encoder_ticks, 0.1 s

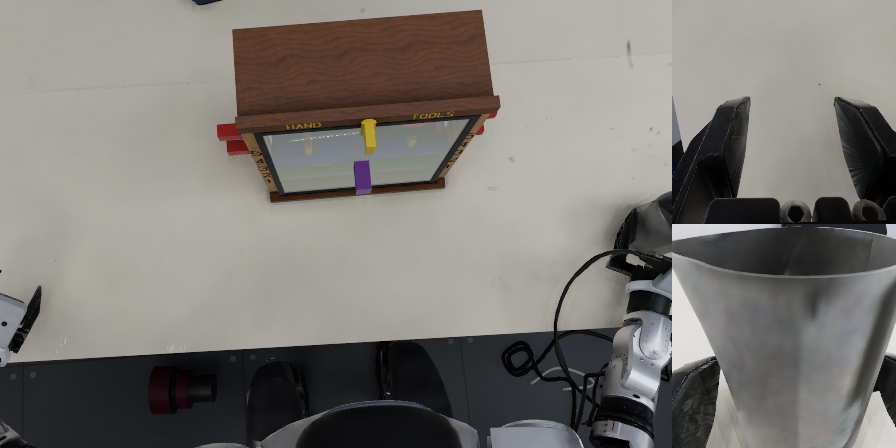R joints 11 -36 -19 14 47 -13 6, 234 -429 46, 89 -42 -15, -43 -90 -1, 83. L joints 11 62 36 39 -17 -21 -58, 221 436 68, 82 -10 -57, -41 -79 -45, 47. Camera 138 26 831, 17 -1 -99, -8 -100 0
2177,1642,1827,2205,2585,1903,2116,83,2176,2755,2453,2493,1850,1807,1391,47

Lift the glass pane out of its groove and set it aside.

2221,1655,1823,2154,2584,1899,2102,84,2237,2705,2448,2253,1875,1797,1469,46
